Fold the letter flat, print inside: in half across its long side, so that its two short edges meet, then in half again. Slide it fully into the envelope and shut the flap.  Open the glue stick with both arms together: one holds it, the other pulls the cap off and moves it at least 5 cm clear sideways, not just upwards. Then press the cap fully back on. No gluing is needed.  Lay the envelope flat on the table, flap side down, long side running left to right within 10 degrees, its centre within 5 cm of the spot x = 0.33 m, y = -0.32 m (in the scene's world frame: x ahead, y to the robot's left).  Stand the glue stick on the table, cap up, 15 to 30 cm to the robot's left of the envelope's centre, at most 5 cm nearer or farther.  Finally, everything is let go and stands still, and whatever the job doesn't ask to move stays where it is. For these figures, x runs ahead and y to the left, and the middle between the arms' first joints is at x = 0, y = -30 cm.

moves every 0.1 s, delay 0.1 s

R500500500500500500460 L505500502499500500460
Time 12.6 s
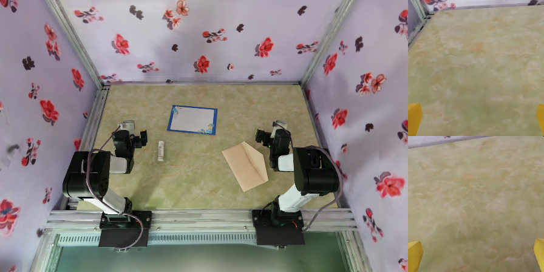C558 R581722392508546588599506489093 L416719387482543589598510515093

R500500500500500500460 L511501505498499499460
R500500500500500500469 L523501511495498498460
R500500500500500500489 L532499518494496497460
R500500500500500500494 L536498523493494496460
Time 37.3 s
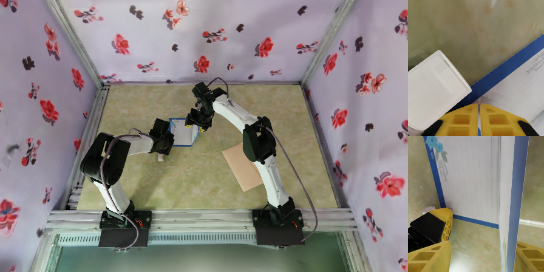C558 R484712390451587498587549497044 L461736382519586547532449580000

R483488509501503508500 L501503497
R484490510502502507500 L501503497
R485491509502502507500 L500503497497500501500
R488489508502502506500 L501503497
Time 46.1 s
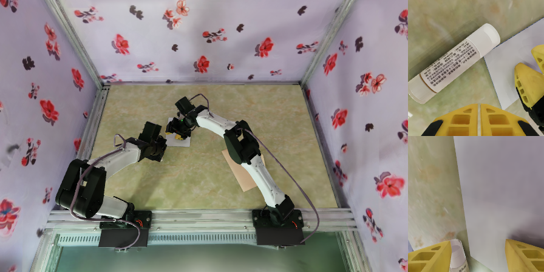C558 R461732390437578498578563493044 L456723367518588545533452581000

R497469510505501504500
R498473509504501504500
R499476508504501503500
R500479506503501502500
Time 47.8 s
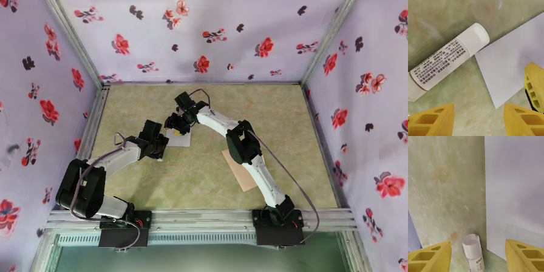C558 R462724393435576501576565495044 L458720370519587547532450581041

R533499526 L511516502485490504500
R534502524 L509517500483488505500
R533508520498497499500 L508517499482486505500
R532512518497496499500 L509517500481486505500
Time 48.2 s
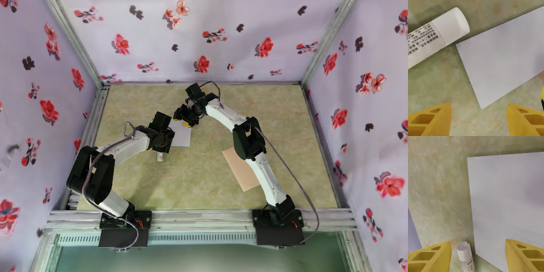C558 R473720404435576505576565495044 L464720375514591539525458587043

R523516512497496499500 L504518495484489505500
R521529508495496498500 L502520493483488506500
R518542503492496497500 L502522492482488506500
R516545503492496497500 L504521495483488506500
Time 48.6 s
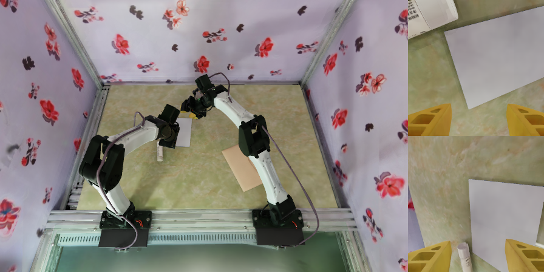C558 R479715410434575507575566498044 L468721380509594532517467593043

R514543503492497497500 L502521491484490506500
R511541501493498498500 L498523488485491506500
R507539499494498498500 L497525487486492506500
R504539496494497498500 L496526487486493506500
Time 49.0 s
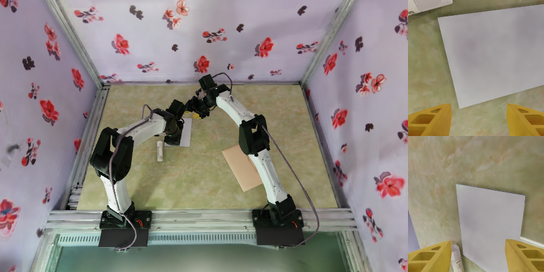C558 R483718413435575506575566498044 L471723382506597525510474596043

R504541496494498498500 L497525487487493505500
R503541496493498498500 L496522487488495505500
R503541496493498498500 L496522486489496505500
R503541496493498499500 L495523486489496505500
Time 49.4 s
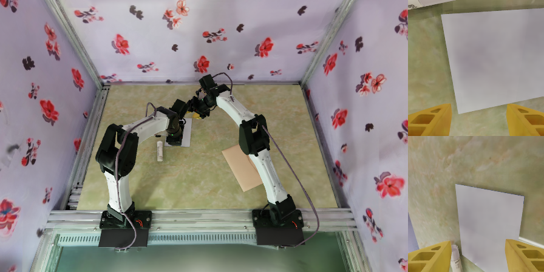C558 R483719413435576506576565498044 L471725382504598521506479597043

R503540496493498499500 L495523485490497504500
R503538496493499499500 L495521486491497504500
R504538497494499499500 L495519486491498504500
R504536497494499498500 L495518486491498504500
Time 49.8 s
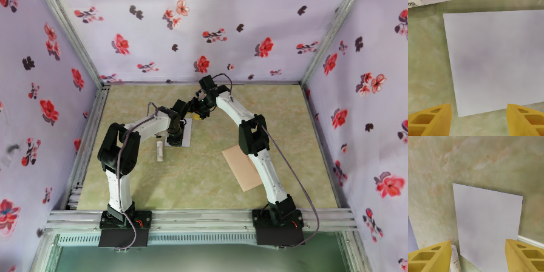C558 R483722412435576503576565497044 L471726382504598520504480598043

R502526498496499499500 L495518486491499504500
R499511500 L495517486492499504500
R498497501 L495517486492499504500
R498493502 L496515487493499503500
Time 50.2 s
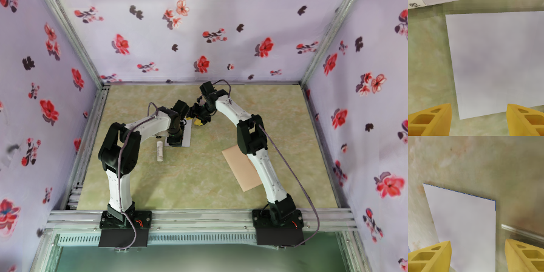C558 R484730411436577499577564495044 L471728381502598517504483598043

R498494501 L497510490494499502500
R499494501 L497505493497499501500
R499495501 L498503495
R499495500 L499502497
